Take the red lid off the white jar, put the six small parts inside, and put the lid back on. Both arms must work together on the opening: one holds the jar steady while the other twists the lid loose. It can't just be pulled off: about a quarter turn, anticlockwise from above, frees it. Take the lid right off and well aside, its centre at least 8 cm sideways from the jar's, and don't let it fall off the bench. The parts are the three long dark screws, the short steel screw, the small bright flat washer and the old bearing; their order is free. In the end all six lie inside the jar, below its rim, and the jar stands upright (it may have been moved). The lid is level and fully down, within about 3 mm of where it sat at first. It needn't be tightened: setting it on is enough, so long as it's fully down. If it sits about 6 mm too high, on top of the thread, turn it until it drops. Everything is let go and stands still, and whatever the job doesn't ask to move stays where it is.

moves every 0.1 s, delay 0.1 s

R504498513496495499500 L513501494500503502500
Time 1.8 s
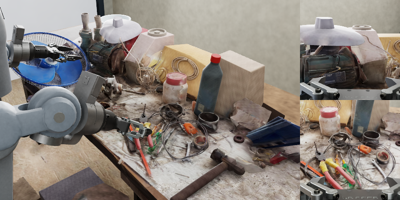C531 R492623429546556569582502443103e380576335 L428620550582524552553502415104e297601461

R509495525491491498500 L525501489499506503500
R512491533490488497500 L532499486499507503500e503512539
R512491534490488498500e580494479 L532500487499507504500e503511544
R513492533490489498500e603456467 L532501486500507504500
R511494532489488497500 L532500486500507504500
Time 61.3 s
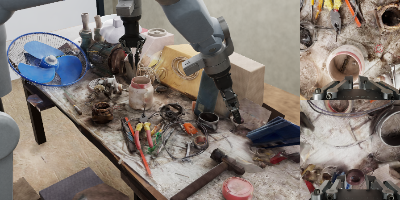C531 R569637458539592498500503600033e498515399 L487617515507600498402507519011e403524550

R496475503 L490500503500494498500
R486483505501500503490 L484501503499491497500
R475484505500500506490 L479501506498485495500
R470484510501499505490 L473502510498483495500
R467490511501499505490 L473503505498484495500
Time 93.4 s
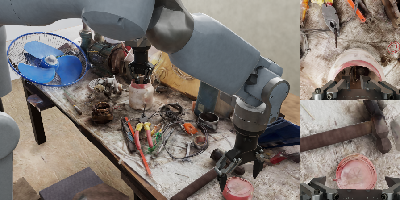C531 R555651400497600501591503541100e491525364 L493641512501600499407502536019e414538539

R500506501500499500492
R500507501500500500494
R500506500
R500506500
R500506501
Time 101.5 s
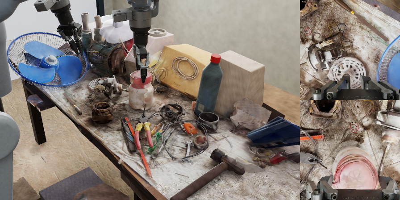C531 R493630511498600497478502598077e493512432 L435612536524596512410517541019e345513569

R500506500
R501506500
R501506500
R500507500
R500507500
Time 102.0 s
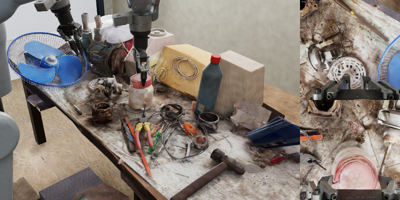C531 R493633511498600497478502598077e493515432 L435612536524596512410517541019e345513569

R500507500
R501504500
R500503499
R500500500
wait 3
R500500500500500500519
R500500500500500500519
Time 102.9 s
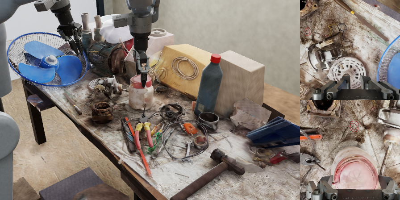C531 R493634511498600497478502598078e493516433 L435612536524596512410517541019e345513569

R500500500500500500517
R500500500500500500506
hold
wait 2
R500481500500500500506
R500461500500500500506
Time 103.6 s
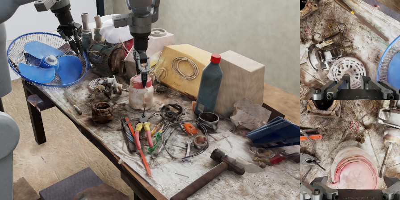C531 R493634511498600497478503598096e493515432 L435612536524596512410517541019e345513569

R499456495501500500506
R495465487
R492479480500501500500
R491486482
R492491483499501500500
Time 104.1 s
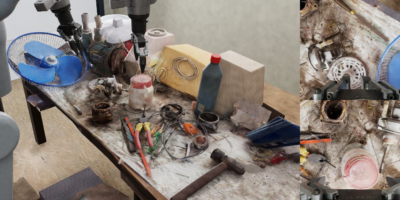C531 R492618506498600498480502598102e493506425 L435612536524596512410517541019e345513569

R495495489
R497496492
R497496491
R497495491
R497496492500501500500
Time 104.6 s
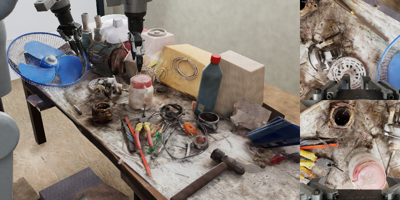C531 R490615501498600497481503598102e494504420 L435612536524596512410517541019e345513569

R498496493
R498497493
R498497494
R497497494
R498498496
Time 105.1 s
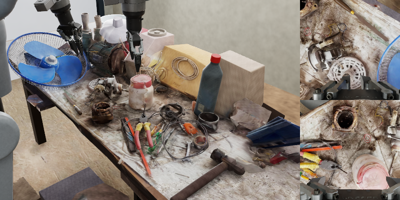C531 R489614499498600497481502598102e494502417 L435612536524596512410517541019e345513569

R499499497
hold
hold
hold
hold
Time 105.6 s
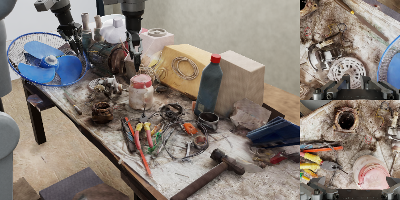C531 R488613498498600497481502598102e494502416 L435612536524596512410517541019e345513569

hold
hold
hold
hold
hold
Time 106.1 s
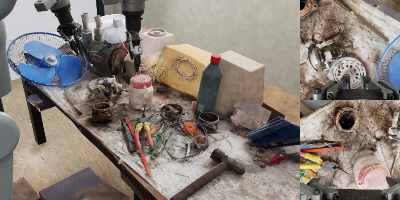C531 R488613498498600497481503598102e494502416 L435612536524596512410517541019e345513569

hold
hold
hold
hold
hold
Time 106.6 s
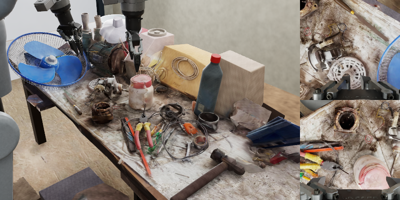C531 R488613498498600497481503598102e494502416 L435612536524596512410517541019e345513569

done
